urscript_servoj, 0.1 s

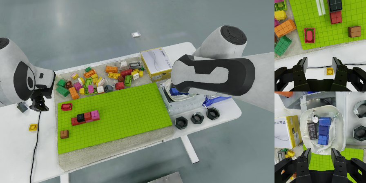R joints -10 -3 3 -142 14 155 29, 534 -308 220, 31 6 -95, -95 5 -31, 40. L joints -3 18 4 -115 -1 137 59, 620 262 174, 7 1 -100, -97 22 -6, 49. Camera 150 0 809, 54 -15 -82, -27 -96 0
servoj([-0.1799, -0.0558, 0.0533, -2.4788, 0.2477, 2.7134, 0.4987]) # right
rq_move(135) # right
servoj([-0.0514, 0.3195, 0.0639, -2.0033, -0.0169, 2.3912, 1.0338]) # left
rq_move(107) # left

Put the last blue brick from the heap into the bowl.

halt
